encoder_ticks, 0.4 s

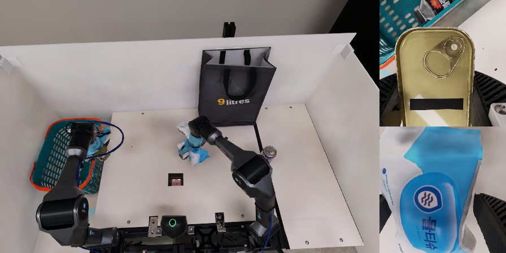R joints 31 114 -90 1 65 -5, 351 -52 221, 9 9 -99, 61 -79 -1, 84. L joints 3 89 -73 11 66 -51, 330 352 298, 20 19 -96, 79 -62 4, 53. Camera -87 -21 1114, 54 -2 -84, -5 -100 -1
2404,3340,1020,2062,2784,1996,84,2084,3059,1221,2173,2802,1467,53

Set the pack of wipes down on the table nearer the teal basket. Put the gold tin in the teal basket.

2567,3476,800,2045,2818,2049,43,2320,3190,1093,2168,2808,1448,12
